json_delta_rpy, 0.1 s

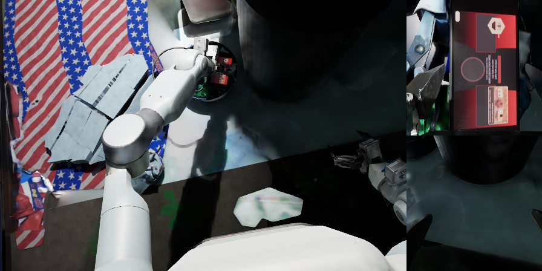R 287 -339 211, 77 19 -61, 25 -97 1, 101. L 661 -14 107, 30 -30 -90, -37 -91 18, 83. Camera 160 5 1157, 24 9 -97, -18 -97 -14

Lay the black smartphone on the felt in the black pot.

{"left": {"position": {"x": -0.4, "y": -0.8, "z": 0.2}, "rotation": {"roll": -0.2, "pitch": 0.1, "yaw": 0.0}, "grip": 0.87}}
